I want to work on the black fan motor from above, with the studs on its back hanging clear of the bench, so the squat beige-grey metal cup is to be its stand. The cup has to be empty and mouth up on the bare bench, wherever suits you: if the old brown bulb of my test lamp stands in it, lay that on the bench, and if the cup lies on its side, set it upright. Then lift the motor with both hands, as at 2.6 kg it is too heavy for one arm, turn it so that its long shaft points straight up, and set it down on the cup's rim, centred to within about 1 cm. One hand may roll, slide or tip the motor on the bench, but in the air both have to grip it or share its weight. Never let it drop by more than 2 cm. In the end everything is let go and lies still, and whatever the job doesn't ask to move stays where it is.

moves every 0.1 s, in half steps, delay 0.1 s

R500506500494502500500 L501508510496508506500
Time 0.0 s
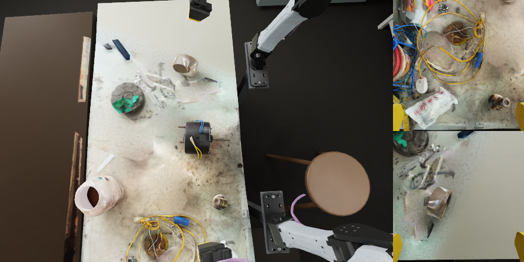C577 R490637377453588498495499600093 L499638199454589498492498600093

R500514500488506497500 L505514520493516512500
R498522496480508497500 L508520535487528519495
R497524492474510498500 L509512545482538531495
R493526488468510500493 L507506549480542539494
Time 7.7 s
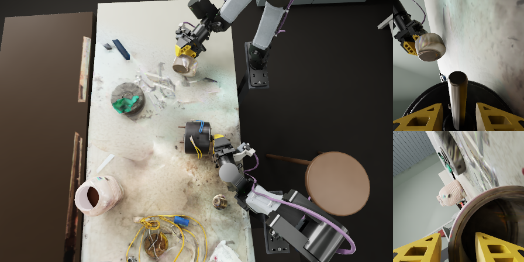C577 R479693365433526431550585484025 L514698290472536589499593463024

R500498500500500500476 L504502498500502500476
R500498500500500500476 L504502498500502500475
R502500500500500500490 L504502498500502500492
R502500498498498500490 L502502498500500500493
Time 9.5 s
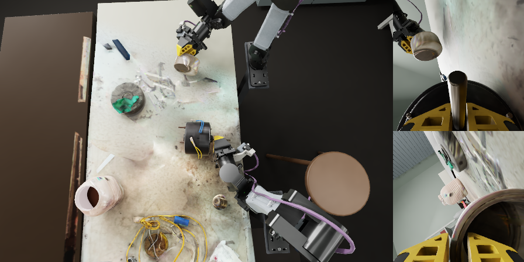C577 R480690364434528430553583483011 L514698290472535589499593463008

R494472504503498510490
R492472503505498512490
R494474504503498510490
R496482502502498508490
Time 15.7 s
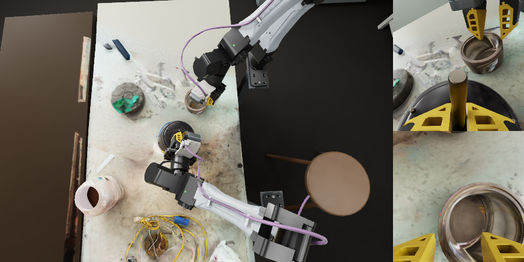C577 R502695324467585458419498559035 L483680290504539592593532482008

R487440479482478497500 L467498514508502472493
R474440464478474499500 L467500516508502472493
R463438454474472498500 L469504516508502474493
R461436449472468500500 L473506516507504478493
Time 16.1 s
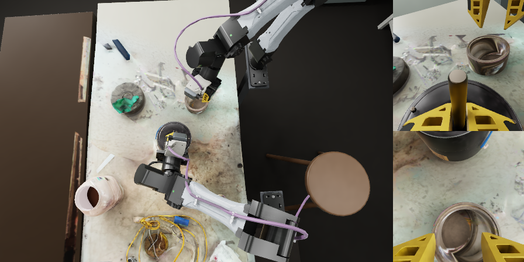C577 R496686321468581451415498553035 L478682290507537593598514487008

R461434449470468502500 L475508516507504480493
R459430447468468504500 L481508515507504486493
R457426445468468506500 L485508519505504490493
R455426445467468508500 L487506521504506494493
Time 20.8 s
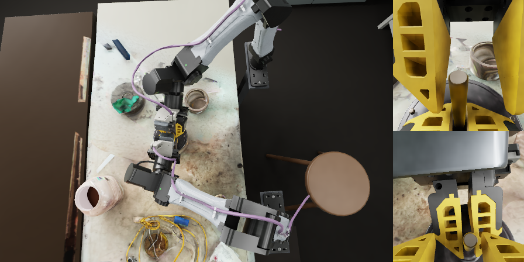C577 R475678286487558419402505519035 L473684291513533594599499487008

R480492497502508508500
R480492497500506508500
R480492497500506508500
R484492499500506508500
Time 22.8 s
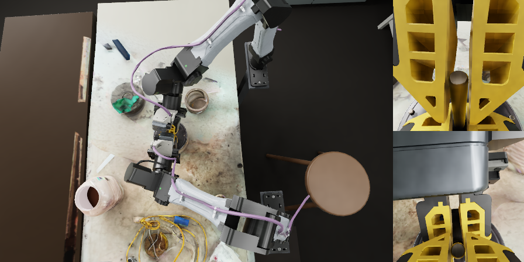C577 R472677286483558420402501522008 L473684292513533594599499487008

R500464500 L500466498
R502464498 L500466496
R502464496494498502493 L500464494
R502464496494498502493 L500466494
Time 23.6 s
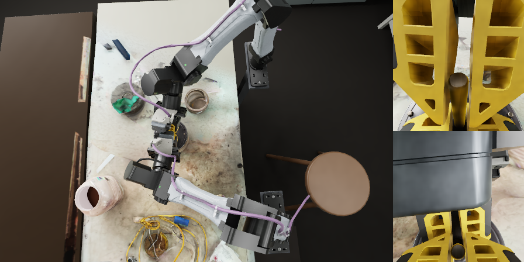C577 R472677286483561423403502523008 L473683292513535593599498487007

R500468494492498503493 L498470496508502502493
R498470494492496505493 L500470498508502504493
R498470494492496507493 L498470498508502506493
R498472494492496507493 L498472498508502506493
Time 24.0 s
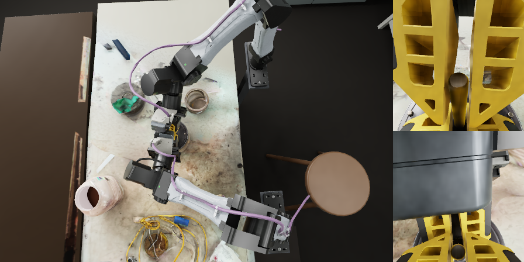C577 R473677287483561423403504524008 L474683292514535592599496487007

R498472494492496507493 L498472500508502506493
R498472494492496507493 L498472500508502504493
R498472494492496507493 L498474500508502504493
R498474494492496507493 L498474500508502504493
R498474494494496508493 L498476500508502504493
R496476494494496508493 L498476500508502506493
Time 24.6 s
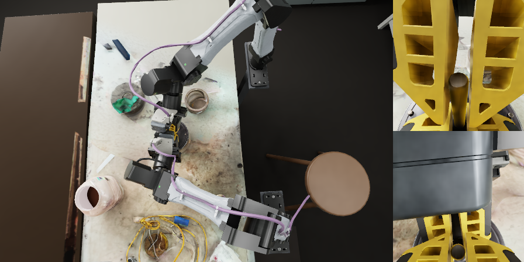C577 R473677286484561422403505523008 L474683292514536592599495487007

R496476494493496510493 L496478500508502506493
R496476494493496510493 L496478500508502506493
R496478494495496510493 L496478502508502506493
R496478494495496510493 L496478502508502506493
R496478494496498508493 L496478502508502506493
R496480494496498508493 L496480502508502506493
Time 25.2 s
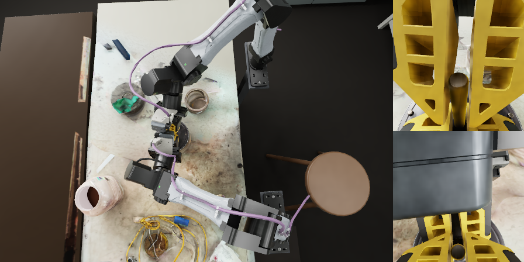C577 R473676286485561422403505523008 L475683292514536592599494487007

R496482496496498508493 L496482502508502506493
R494484496496498508493 L496486502508502506493
R494488496496498506493 L496488502506502504493
R496492496498498506493 L498492502506502504493
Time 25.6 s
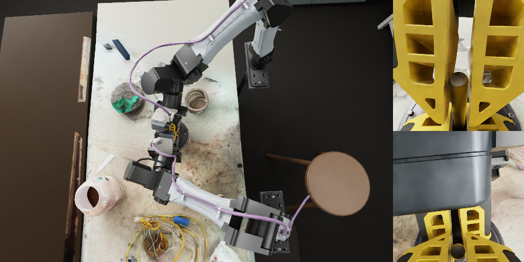C577 R473675286484560422403504523008 L474681292514536592599496487007

R496494496 L498494502506502504493
R498494496 L498494502506502502493
R496494498 L500494502506502502493
R498496498 L502496502
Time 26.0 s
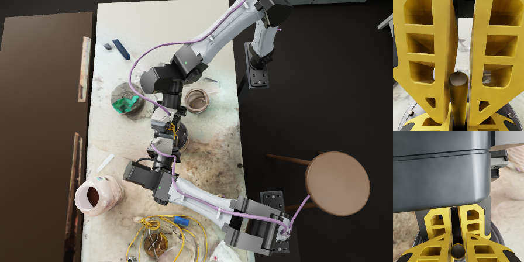C577 R473674286483559421403503523008 L474681292513535593599497487007

L504496502
L506498502
L506498502
L508500502
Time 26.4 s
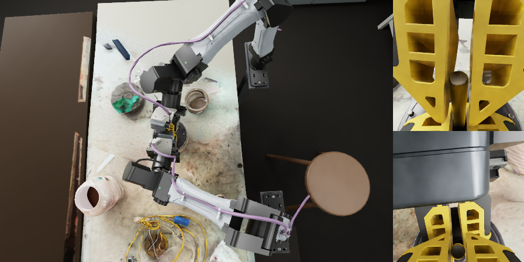C577 R472674286482559421403501523008 L473681292512535593599498488007

L508500502
L508500502
L508500502
L508500502
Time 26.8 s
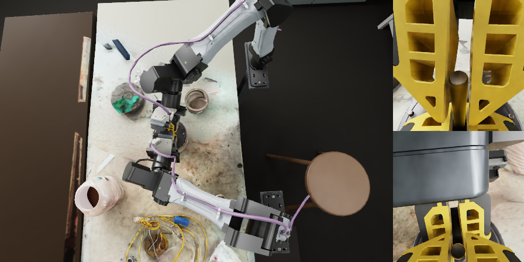C577 R472674286482559421403501523008 L473681292512534593599498488007

R506480504 L512478507
R509460511 L515458513
R515426519 L521426521
R520402527 L524400530
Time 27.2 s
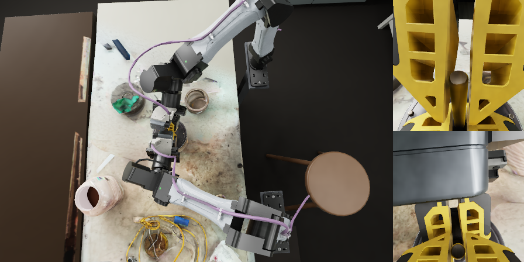C577 R472672286482559421403501523008 L473678292512534593599499488007

R529392542 L533390544
R535392552 L537390556
R544426569 L544424573
R549460579 L545460581494502496493
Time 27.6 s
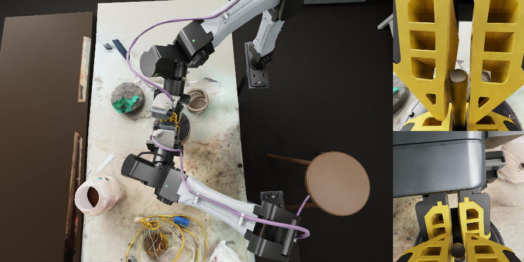C577 R476656291481558421403500523008 L477662297512531594599500487007

R545492577500498494494 L543490581492500496493
R543516579500498494493 L539516585490498497493
R543530581 L537532584490494499493
R539536575 L535538580490492501493
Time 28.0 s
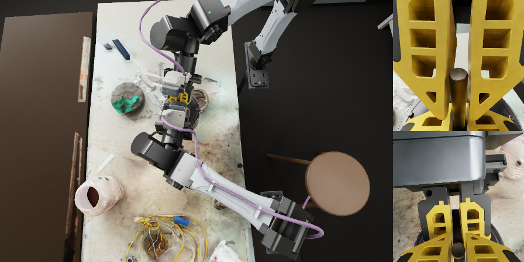C577 R484649302481557420403501524008 L485655308516529594599498483007

R540536571504496496493 L533538576490490501493
R534532564502496498493 L528536570490490501493
R528532558502494498493 L522536561488488503493
R523532550502494498493 L517538553488488503493
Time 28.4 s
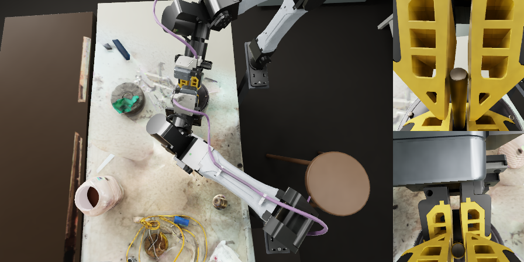C577 R491649313481557420403502524008 L492656319518528594598498482007

R516534537502494496493 L509540543488488501493
R512536531502496496493 L506542536488488501493
R508538529502496494493 L504544534488488499493
R506540528502496494493 L500548532486486499493
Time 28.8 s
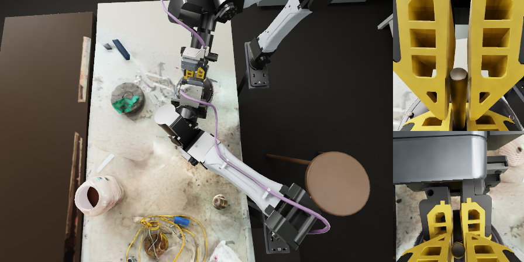C577 R494648318481556420403500523008 L496655323518528594598499481007

R506540528502496494493 L500548532486486499493
R506542526504498492493 L500550532486486499493
R504542526504498492493 L500550532486488499493
R504544526504498492493 L498550530486488497493
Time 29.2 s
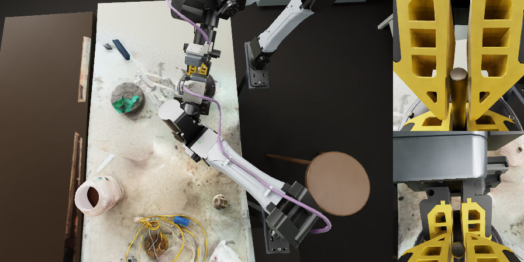C577 R496648320481556419403499523008 L497655326518528594598500481007

R501544522504498492493 L494552526486486497493
R497544518505498490493 L493552524486488497493
R495544516505498490493 L491552519486488497493
R493544514505498490493 L491552519486488497493
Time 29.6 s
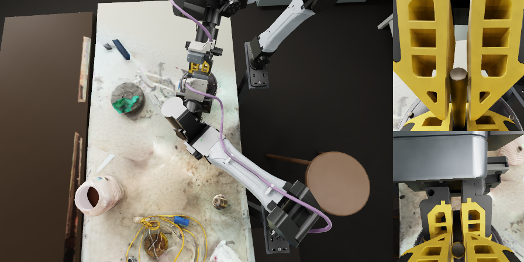C577 R497648321481556419403499523008 L498655327518528594598500481007

R493544514505498490493 L489552519486488497493
R493544514505498490493 L491552519486488497493
R493542512505498490493 L487550515488488497493
R492540507507500490494 L487548513488490495493
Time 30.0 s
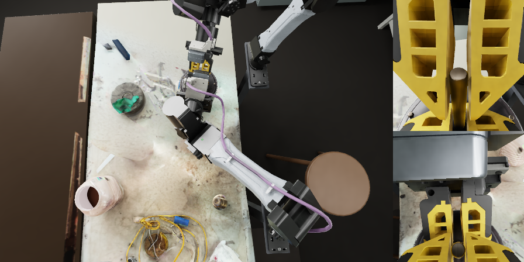C577 R498649322481555418402499522008 L499655328517529594598501482007

R492536505507502490494 L487544509490490495493
R494530502507502490494 L488536507490490497493
R496520500506502492494 L492528503492492498493
R498512500504502494493 L492520503492494500493
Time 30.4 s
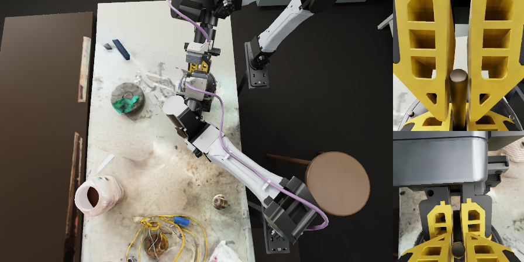C577 R497652323483556419402501521008 L498659329515531594599499484007

R500506500 L494514502494494500493
L496510502
L498508500
L498508500
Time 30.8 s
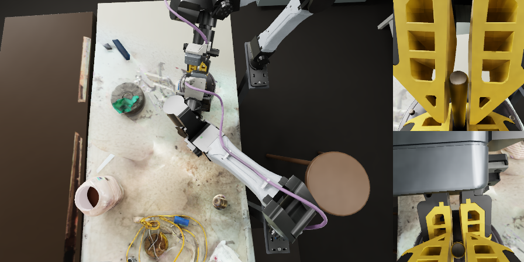C577 R496653323483557419402501521008 L497660329514532594599499486007

L498506500
L500506500
L500506498
L500504498
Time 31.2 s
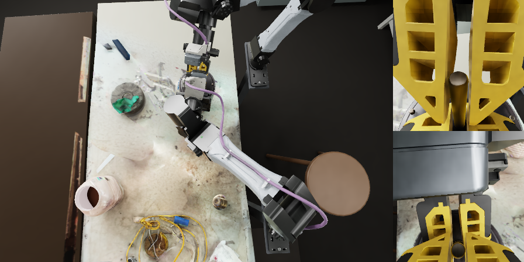C577 R496654323483557420402501522008 L497660329513533594599499487007

R502498498 L500504498
R502496498 L500504498
R502496498
R502496500
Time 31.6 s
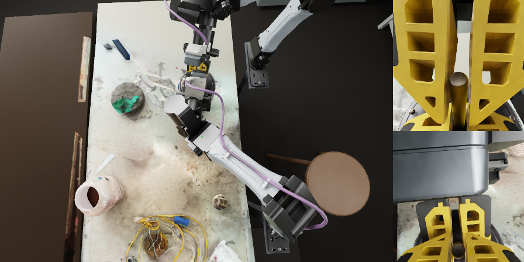C577 R496654324483558420402501522008 L497660329513533594599498487007

R502496500
R502496498
R502496498
R498514496 L496520498
R496532496 L492538496
R494544494 L492550496
R494546494 L490552495
R492534494 L488540495504500504493
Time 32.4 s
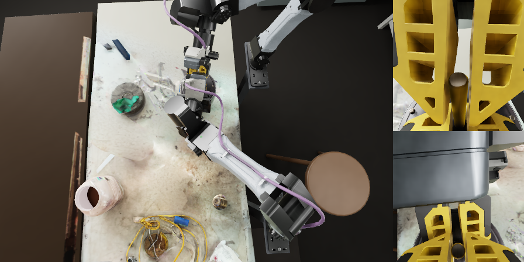C577 R496659324484559421403504523008 L498665329514535593599496487007

R492526494498498508493 L488530495506500506493
R492520494498498508493 L490526495505502508493
R492516494498498508493 L492522498505502508493
R492514494498496508493 L492518498507502508493
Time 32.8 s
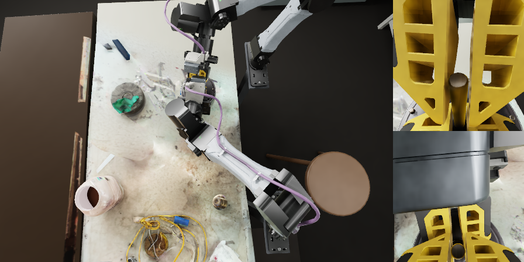C577 R496664324484559421403505524008 L498671329514536592599494487007

R492514494498496508493 L494518498507502508493
R494516494498496508493 L494522498508502506493
R494516494496496508493 L494522498506502506493
R496516496496496506493 L496522496506502504493
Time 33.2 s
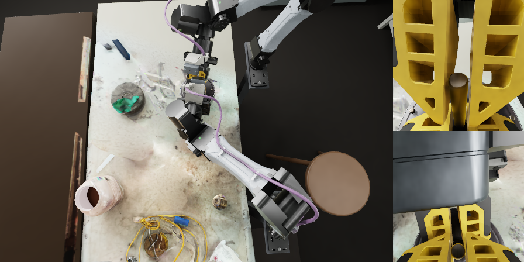C577 R496665323483559421403504524008 L497672329513535593599496487007

R498516496496496504493 L496520496504502504493
R500516496 L496520496
R502514494 L496520496
R502516494 L496520496
